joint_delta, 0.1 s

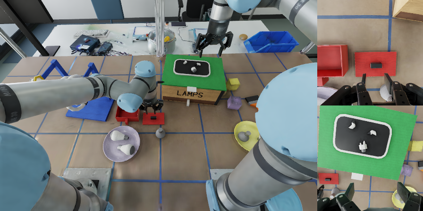R joints 90 -78 78 -86 -91 -2, 566 -230 323, -8 -1 -100, 6 -100 1, 88. L joints -113 -100 -118 -51 91 -24, 395 58 94, 0 0 -100, 0 -100 0, 40. Camera 1 -5 750, 55 3 -83, 1 -100 -2

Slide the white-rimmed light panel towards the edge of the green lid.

L503513505482501503499
